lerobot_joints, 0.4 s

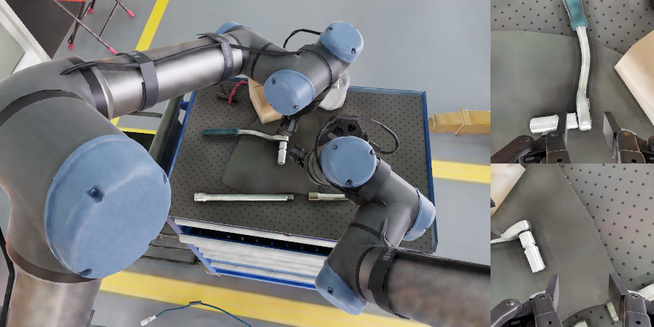R joints -26 -118 -115 -18 72 84, 463 -24 84, 42 14 -90, -34 -89 -30, 48. L joints -122 -135 -72 -73 108 -118, 576 58 85, 3 34 -94, 99 -10 0, 36. Camera 75 2 816, 45 16 -88, 18 -98 -9
{"right_j1.pos": -26.4, "right_j2.pos": -117.8, "right_j3.pos": -115.4, "right_j4.pos": -17.6, "right_j5.pos": 71.8, "right_j6.pos": 84.0, "right_grip.pos": 55, "left_j1.pos": -121.8, "left_j2.pos": -135.1, "left_j3.pos": -72.0, "left_j4.pos": -72.5, "left_j5.pos": 107.8, "left_j6.pos": -118.2, "left_grip.pos": 41}

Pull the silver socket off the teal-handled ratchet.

{"right_j1.pos": -15.5, "right_j2.pos": -128.2, "right_j3.pos": -106.9, "right_j4.pos": -20.4, "right_j5.pos": 47.9, "right_j6.pos": 69.3, "right_grip.pos": 55, "left_j1.pos": -121.8, "left_j2.pos": -135.1, "left_j3.pos": -72.0, "left_j4.pos": -72.5, "left_j5.pos": 107.8, "left_j6.pos": -118.3, "left_grip.pos": 40}
